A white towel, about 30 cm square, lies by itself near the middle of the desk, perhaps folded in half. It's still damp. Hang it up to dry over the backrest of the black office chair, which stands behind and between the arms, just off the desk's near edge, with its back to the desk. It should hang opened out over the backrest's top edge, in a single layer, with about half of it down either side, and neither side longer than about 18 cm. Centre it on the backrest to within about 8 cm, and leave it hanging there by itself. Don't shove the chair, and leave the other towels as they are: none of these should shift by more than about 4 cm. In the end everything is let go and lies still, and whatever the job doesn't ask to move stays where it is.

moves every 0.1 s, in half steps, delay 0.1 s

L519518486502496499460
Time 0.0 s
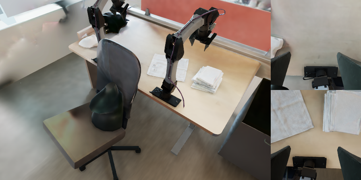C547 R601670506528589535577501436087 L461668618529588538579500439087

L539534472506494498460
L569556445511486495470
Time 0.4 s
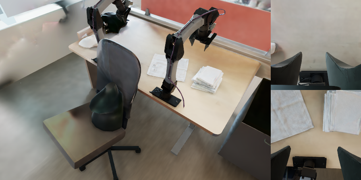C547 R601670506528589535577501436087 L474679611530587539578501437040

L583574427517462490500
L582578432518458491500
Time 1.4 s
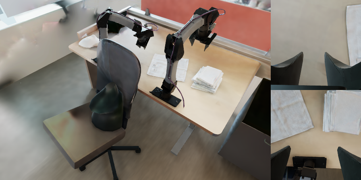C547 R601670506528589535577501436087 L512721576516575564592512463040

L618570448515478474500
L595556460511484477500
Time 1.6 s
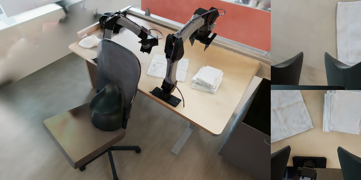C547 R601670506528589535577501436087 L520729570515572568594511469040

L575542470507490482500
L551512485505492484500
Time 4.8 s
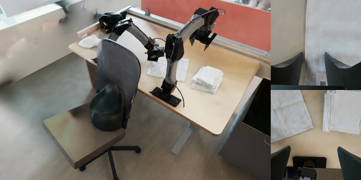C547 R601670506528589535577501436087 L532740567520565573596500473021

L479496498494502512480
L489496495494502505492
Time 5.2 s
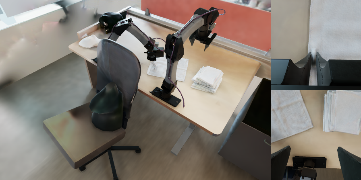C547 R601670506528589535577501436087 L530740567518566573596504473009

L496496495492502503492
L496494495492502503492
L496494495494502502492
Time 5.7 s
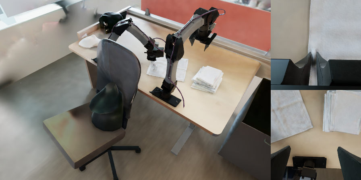C547 R601670506528589535577501436087 L529740567517566573596505473009

L499494496
L500496497
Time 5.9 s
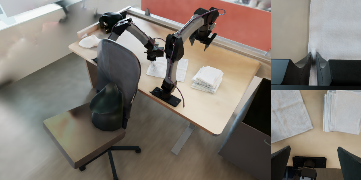C547 R601670506528589535577501436087 L529740566518568571596504472009

hold
hold
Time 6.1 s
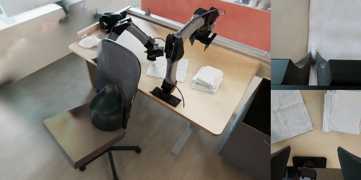C547 R601670506528589535577501436087 L529740566518569571596504472009

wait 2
L497498502
L497500502
L497500502
L498500504
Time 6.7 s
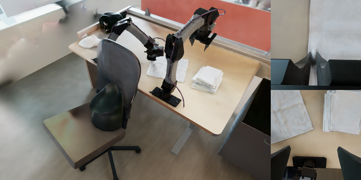C547 R601670506528589535577501436087 L529739566518569570596504472009

L498500504
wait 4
L492488516502502499492
L486476528502508499492
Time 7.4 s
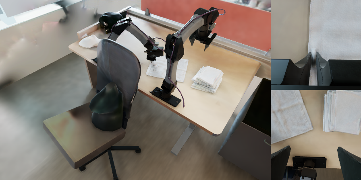C547 R601670506528589535577501436087 L528740566518568571596504471009

L473472555501516502492
L465472578501524502492
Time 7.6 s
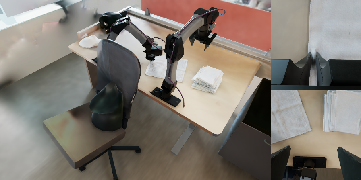C547 R601670506528589535577501436087 L527738569521568570595502469009

L453480592502528506492
L446490592504532512492
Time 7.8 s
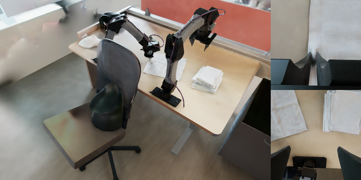C547 R601670506528589535577501436087 L524736577527567569594498465009

L445498587503534515492
L446502582502534516492
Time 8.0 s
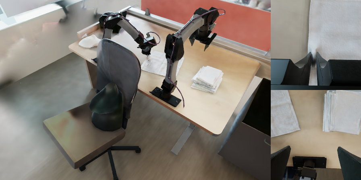C547 R601670506528589535577501436087 L519736585530567568592498460009

L449504579501534514492
L454508579501534512492
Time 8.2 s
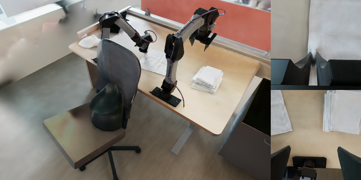C547 R601670506528589535577501436087 L514736593533568566590500455009

L466510562500530510492
L475512543500526510492
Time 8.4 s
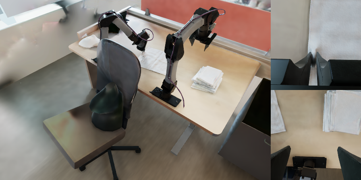C547 R601670506528589535577501436087 L510737600535568564587502451009

L494506519499522506492
L504500505500516503492
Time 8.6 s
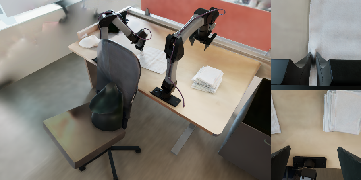C547 R601670506528589535577501436087 L508738602536569563585504447009

L510494500500512500492
L511492502499508498492
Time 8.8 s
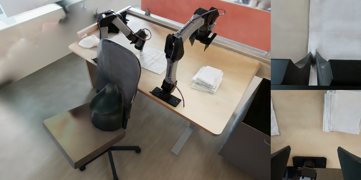C547 R601670506528589535577501436087 L508738602537570561583505445009

L511492502498506497492
L510492503
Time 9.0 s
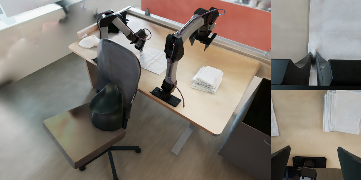C547 R601670506528589535577501436087 L508739602537570561583504444009

L510492503
L510492503
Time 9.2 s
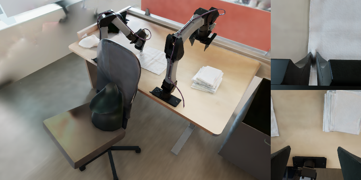C547 R601670506528589535577501436087 L508738602538570560582504443009

L507494502
L507494502
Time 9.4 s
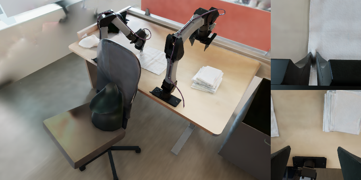C547 R601670506528589535577501436087 L508738602539571559582503443009

L505494504
L505494504
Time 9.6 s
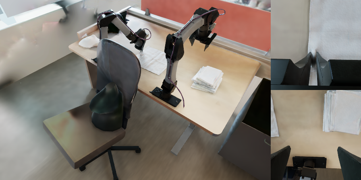C547 R601670506528589535577501436087 L509738602539571559582503443009

L505494504
L505494504
L505494504
L505494504
L504496502
hold
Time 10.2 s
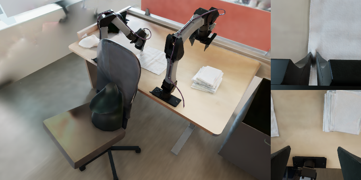C547 R601670506528589535577501436087 L509738602539570559582503443009

hold
hold
R490514517504486502460 L500500500502498499532
